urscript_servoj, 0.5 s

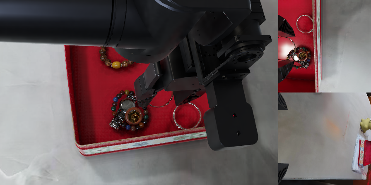R joints 8 -36 -47 -143 8 82 82, 376 -445 174, 77 28 -58, 36 -93 2, 94. L joints 72 173 71 -96 14 4 -90, 353 -27 78, -7 30 -95, -17 94 30, 49. Camera 145 3 718, 32 0 -95, 0 -100 0
servoj([0.1408, -0.6242, -0.8244, -2.4965, 0.1383, 1.4345, 1.4241]) # right
rq_move(0) # right
servoj([1.2524, 3.0163, 1.2364, -1.6725, 0.2429, 0.0693, -1.5634]) # left
rq_move(123) # left

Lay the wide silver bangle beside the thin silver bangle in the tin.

servoj([1.4629, 2.8936, 1.3122, -1.6143, 0.1771, 0.0992, -1.3084]) # left
rq_move(163) # left
